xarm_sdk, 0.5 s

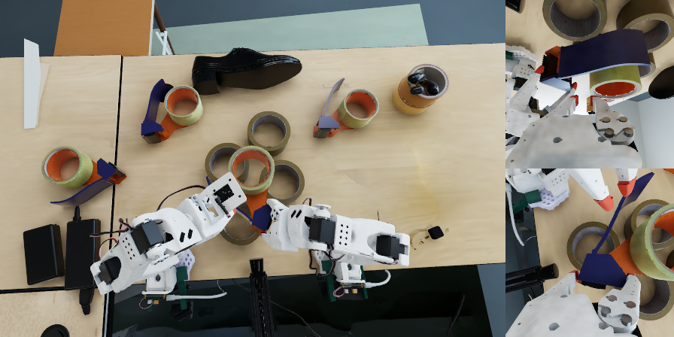R 47 -21 139, 10 44 -89, 98 -18 2, 53. L 82 48 192, 32 -62 -72, 88 47 -2, 14. Camera 6 14 696, 26 -3 -96, -5 -100 2
right.set_servo_cartesian([47.2, -21.3, 139.4, 178.6, -27.0, 80.3])
right.set_gripper_position(392)
left.set_servo_cartesian([82.4, 48.3, 192.3, -178.8, 44.1, 118.8])
left.set_gripper_position(101)

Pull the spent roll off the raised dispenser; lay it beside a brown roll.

right.set_servo_cartesian([24.8, -20.6, 150.8, 179.3, -28.4, 86.0])
right.set_gripper_position(88)
left.set_servo_cartesian([75.9, 49.1, 195.3, -178.4, 44.4, 117.6])
left.set_gripper_position(99)
